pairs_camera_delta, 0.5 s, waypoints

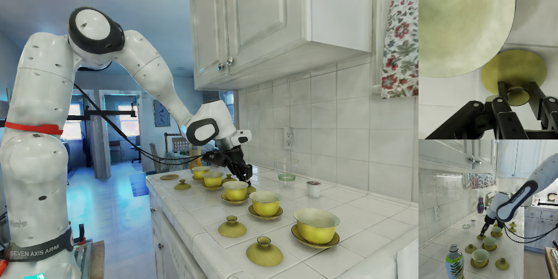R 142 169 795, 39 88 27, -50 -4 86, 28. Camera 280, -5 -99 -9

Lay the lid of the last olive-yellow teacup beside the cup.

position x=+3 y=+4 z=+1 rotation rx=+0.1 ry=+0.1 rz=+0.3 grip=-28
